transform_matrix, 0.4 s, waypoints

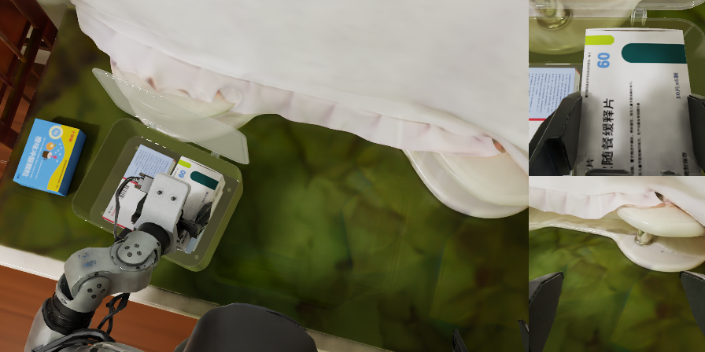R 176 -271 172, 87 42 -27, 41 -91 -8, 82. L 248 173 79, 73 -13 -67, -16 -99 2, 63. Camera 109 11 974, 22 7 -97, 29 -96 0
right matrix: 0.277 0.409 0.869 0.176 0.038 -0.909 0.416 -0.271 0.960 -0.083 -0.267 0.172; gripper: 0.082
left matrix: 0.662 -0.157 0.732 0.248 -0.091 -0.987 -0.129 0.173 0.743 0.019 -0.668 0.079; gripper: 0.063

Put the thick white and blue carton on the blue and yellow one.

right matrix: 0.277 0.410 0.869 0.176 0.037 -0.909 0.416 -0.271 0.960 -0.083 -0.267 0.172
left matrix: 0.479 -0.180 0.859 0.250 -0.026 -0.981 -0.191 0.229 0.877 0.069 -0.475 0.144; gripper: 0.053
